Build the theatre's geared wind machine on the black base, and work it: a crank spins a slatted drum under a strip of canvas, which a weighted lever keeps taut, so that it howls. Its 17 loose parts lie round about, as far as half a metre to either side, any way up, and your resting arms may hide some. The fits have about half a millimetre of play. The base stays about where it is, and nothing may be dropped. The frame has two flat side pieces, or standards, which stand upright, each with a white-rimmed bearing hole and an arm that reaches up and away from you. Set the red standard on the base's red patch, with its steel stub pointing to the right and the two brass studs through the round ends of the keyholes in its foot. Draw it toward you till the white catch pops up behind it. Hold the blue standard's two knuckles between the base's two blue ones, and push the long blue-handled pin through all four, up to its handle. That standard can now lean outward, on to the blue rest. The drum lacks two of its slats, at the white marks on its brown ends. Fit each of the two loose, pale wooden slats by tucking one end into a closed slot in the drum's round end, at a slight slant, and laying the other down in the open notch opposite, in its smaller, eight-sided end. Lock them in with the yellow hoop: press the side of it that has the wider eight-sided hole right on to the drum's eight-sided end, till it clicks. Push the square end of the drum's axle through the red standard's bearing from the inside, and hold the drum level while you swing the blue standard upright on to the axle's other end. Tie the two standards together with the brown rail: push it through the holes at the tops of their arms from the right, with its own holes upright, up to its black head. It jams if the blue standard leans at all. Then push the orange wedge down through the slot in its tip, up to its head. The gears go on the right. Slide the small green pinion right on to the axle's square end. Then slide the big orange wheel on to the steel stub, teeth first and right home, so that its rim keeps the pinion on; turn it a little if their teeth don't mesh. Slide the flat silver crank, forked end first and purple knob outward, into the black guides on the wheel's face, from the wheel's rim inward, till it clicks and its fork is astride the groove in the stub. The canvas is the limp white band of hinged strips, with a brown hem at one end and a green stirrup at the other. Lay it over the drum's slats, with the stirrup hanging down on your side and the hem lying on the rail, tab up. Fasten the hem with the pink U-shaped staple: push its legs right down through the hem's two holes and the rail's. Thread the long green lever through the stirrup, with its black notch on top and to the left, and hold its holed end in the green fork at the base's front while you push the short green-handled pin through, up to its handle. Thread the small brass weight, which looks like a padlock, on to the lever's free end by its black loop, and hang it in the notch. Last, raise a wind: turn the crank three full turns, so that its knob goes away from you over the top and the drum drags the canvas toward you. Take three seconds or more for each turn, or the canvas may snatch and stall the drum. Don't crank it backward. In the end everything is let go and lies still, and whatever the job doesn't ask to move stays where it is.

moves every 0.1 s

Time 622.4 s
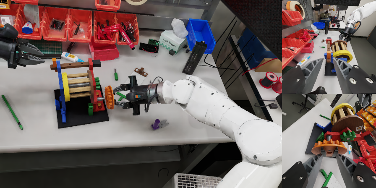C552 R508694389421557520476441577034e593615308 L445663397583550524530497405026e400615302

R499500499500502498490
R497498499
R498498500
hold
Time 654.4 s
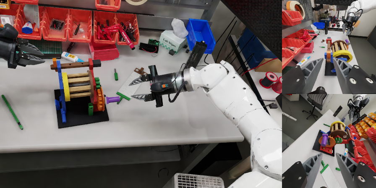C552 R524676387419558509466441573036e599616303 L445663397583550524530497405026e400615302

R513498517505499491500
R511500517506499490500
R516504521508499485500e491496506
R517502526510499483500e489494507
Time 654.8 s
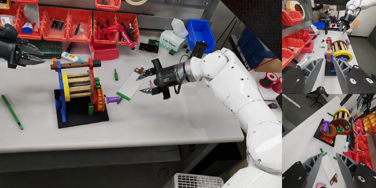C552 R531676395431571515454441567036e595613306 L445663397583550524530497405026e400615302

R514501525510499484500
R513505525510499484500
R513504525510499484500
R512506525509499483500
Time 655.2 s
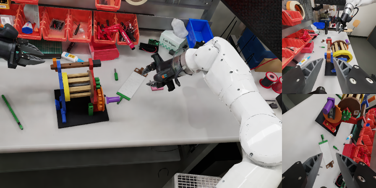C552 R538679405449582525440445558036e590610308 L445663397583550524530497405026e400615302

R510506524509499483500
R508508524510499483496
R507509523510499483500
R504511522509498483500
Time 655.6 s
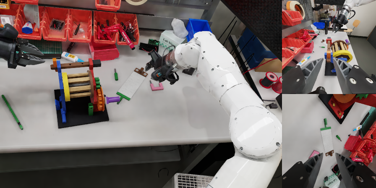C552 R542682416470588537427454551033e583607311 L445663397583550524530497405026e400615302

R503511522509498483500
R502513521509498483500
R501515520509498483500
R499517520509498483500
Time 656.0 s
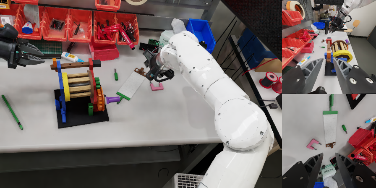C552 R545686426491587549417466544033e576606314 L445663397583550524530497405026e400615302

R497518520508498483500
R495519519508498483500
R495519520509498483500
R492522520508498483500
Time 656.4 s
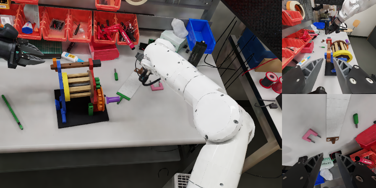C552 R544692435510579560410482540033e566608319 L445663397583550524530497405026e400615302

R490523519507498484500
R491518512504498490500
R493516509503498493500
R495511511504499493500
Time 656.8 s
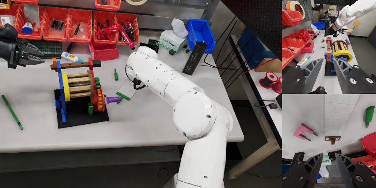C552 R542698440520573566408492537033e557614323 L445663397583550524530497405026e400615302

R492513508503499494500
R493511506502499495500
R496509505502500496500
R497508505501500497500
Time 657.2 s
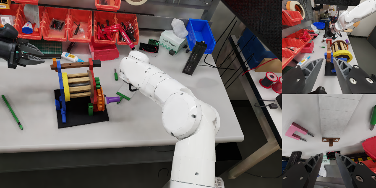C552 R540701443524569568407496537033e552618325 L445663397583550524530497405026e400615302

R496508504501500498500
R497507504501500498500
R496507504501499497500
R497505503
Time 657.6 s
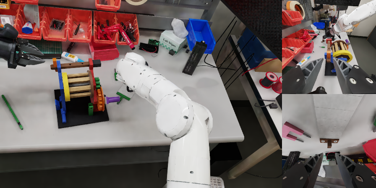C552 R539703445526567569407498536033e549621326 L445663397583550524530497405026e400615302

R498504501
hold
hold
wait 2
R500505501
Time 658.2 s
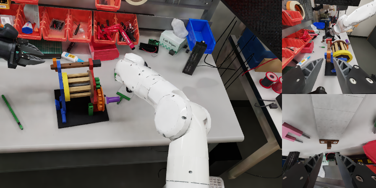C552 R539704445526567569407499536033e548623327 L445663397583550524530497405026e400615302

R501509503499501500500
R501513504498501500500
R501514505
R501512503498501500500
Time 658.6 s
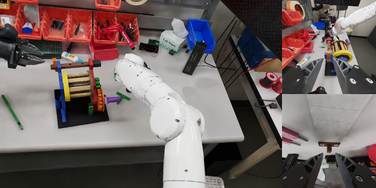C552 R540708447527568568407500537033e546627328 L445663397583550524530497405026e400615302

R501510503
R501508504
R501509503
R500507502
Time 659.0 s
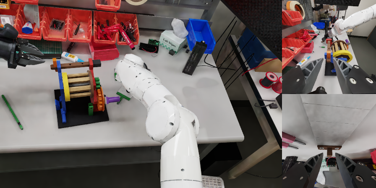C552 R540711448527569567407500538033e545632328 L445663397583550524530497405026e400615302

R500506502
R501506503
R500505502
R500502501
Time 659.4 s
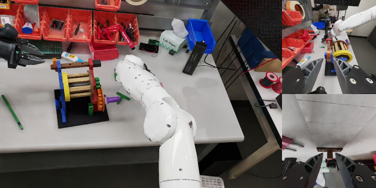C552 R541713449527569567407500538033e544634328 L445663397583550524530497405026e400615302

R499501500
hold
hold
R499500500500499500468
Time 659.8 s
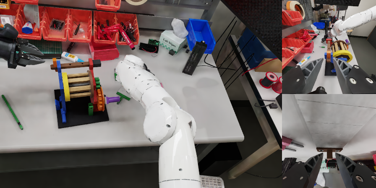C552 R540713449527569567407500537026e544634328 L445663397583550524530497405026e400615302

R499500500500499500468
R501500500500500500482
R501500500500500500488
R501499500500500500488
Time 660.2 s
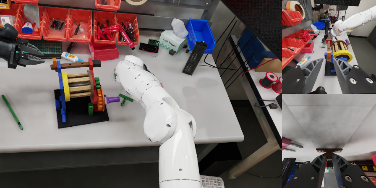C552 R540713449527569567407500537013e544633328 L445663397583550524530497405026e400615302

R501499500500500500488
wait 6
R499493499
R499485498
R499472496
R498464494
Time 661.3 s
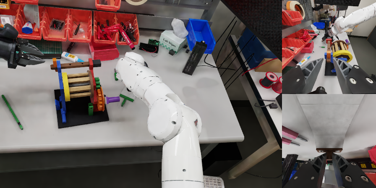C552 R540707447527569567407501537013e546627327 L445663397583550524530497405026e400615302

R496458491
R495456489
R493456485
R493456483
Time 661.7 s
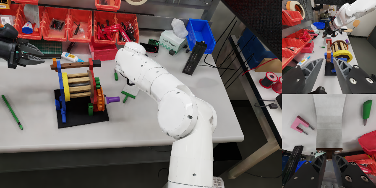C552 R538691442527569567407501537013e549613324 L445663397583550524530497405026e400615302

R491458480
R491459479
R489461477
R490462475
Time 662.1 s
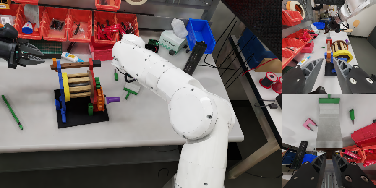C552 R534676433527569567407501537013e552601317 L445663397583550524530497405026e400615302

R488464473
R488465472
R488465472
R488464472
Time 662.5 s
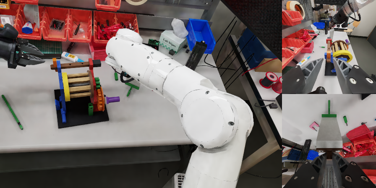C552 R530664421527570567407501537013e554591309 L445663397583550524530497405026e400615302

R489466475
R490467478
R493473483
R494479488
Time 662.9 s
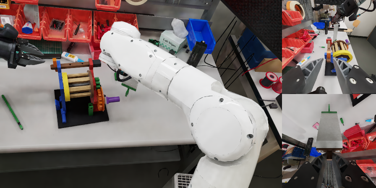C552 R526652413527569567407500537013e556584302 L445663397583550524530497405026e400615302

R502483488
R508483486500499500490
R514477480501497500490
R516472475501495500490
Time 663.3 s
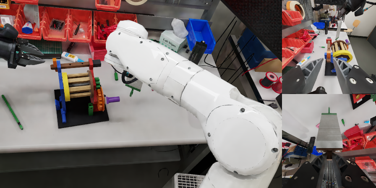C552 R530646406525569568406501534013e562580295 L445663397583550524530497405026e400615302

R516465468502492501490
R514461463502490501490
R505462458502487501490e538492450
R496464456503485501490e537498451
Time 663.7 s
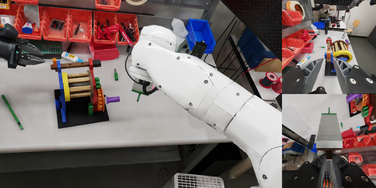C552 R533633391513569571402500518013e576577279 L445663397583550524530497405026e400615302

R488474461503486500490
R481482468503487501490
R479489473502488501490
R476493477502489500490
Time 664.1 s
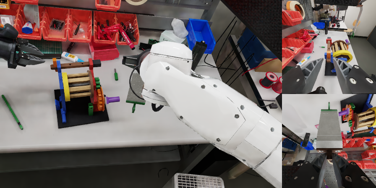C552 R526627378500567574400499501013e584578268 L445663397583550524530497405026e400615302

R471498479502490500490
R468501479502489500490
R467504483502490500490
R466506487501492500490
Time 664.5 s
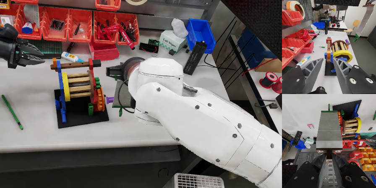C552 R513628371489565575401499487013e585578266 L445663397583550524530497405026e400615302

R465509488501492499490
R477508492500495499490
R478510494500496499490
R471512495501495500490
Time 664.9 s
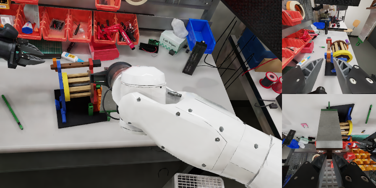C552 R503631368484564575402499479013e581576268 L445663397583550524530497405026e400615302

R465516493500494499490
R478511496500496499490
R476511497500497499490
R471514498500497499490
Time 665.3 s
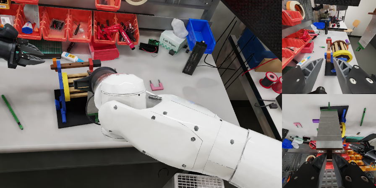C552 R492635366480564574403500474013e575574271 L445663397583550524530497405026e400615302

R473514497500497499490
R479511498
R479510499500498500490
R484509504e488500513
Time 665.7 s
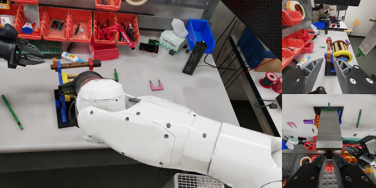C552 R484640366478564574404500471013e568573275 L445663397583550524530497405026e400615302

R492507510
R494506517
R492508522
R492510526
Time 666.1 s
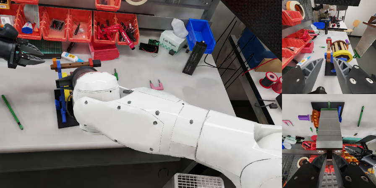C552 R481642373478564574404500471013e565573280 L445663397583550524530497405026e400615302

R491512527
R491512528
R491513527
R492513525
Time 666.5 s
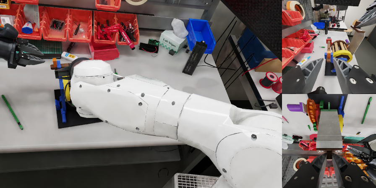C552 R477646383478564574404500471013e559575288 L445663397583550524530497405026e400615302

R492514524
R492514523
R493515523
R493515522
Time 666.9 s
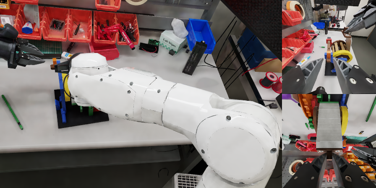C552 R475651392478564574404500471013e554579295 L445663397583550524530497405026e400615302

R493514521
R493514519
R494514518
R494514516
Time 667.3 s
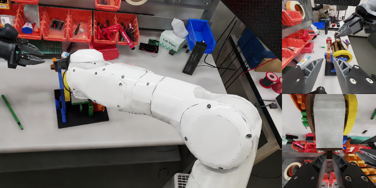C552 R472656400478564574404500471013e550582300 L445663397583550524530497405026e400615302

R495514515
R497509509
R497508507
R496507508
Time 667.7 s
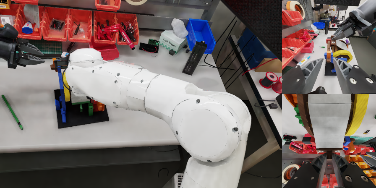C552 R471660404478564574404500471013e547585303 L445663397583550524530497405026e400615302

R497509508
R497508506
R498507505
R498506505
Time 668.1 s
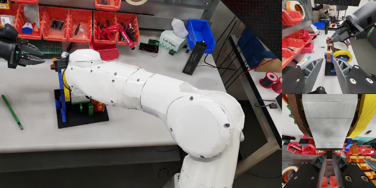C552 R471663406478564574404500471013e546586305 L445663397583550524530497405026e400615302

R498505504
R498505503
R498505503
R498504503
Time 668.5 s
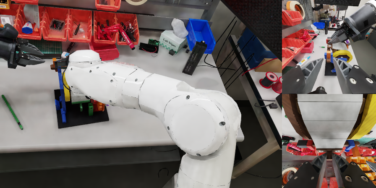C552 R470664407478564574404500471013e545587306 L445663397583550524530497405026e400615302

R499502502
hold
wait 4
R499501501
R499503501
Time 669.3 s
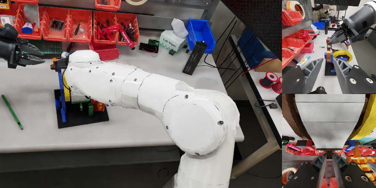C552 R470665407478564574404500471013e545588307 L445663397583550524530497405026e400615302

R499504501
R499505501
R500503501
hold
